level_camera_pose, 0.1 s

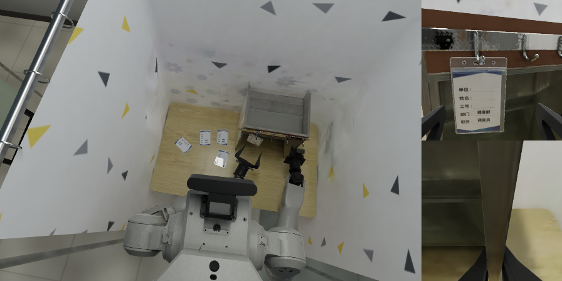R 496 1377 415, 15 34 93, 99 0 -16, 12. L 236 1256 365, 49 -21 85, 86 -2 -50, 89. Camera 1564, 1 95 32, 100 -1 0
R624844354515534593599500484012 L559814341549479585586498450089

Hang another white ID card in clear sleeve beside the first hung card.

R624844354516534593599500484000 L559814341549479585586499450090
